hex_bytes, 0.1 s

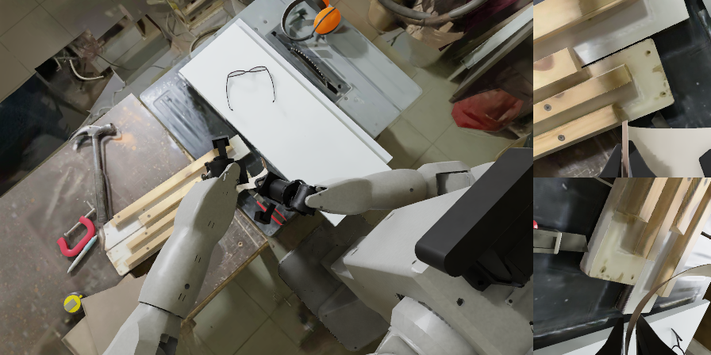R -22 1050 193, -58 74 35, -69 -67 28, 8. L -104 1013 205, -2 99 17, 98 -1 21, 4. Camera 1152, 0 98 19, 100 0 0

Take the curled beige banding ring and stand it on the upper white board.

8077F980A80881380CFFF7F28188107FC7FC807FFF
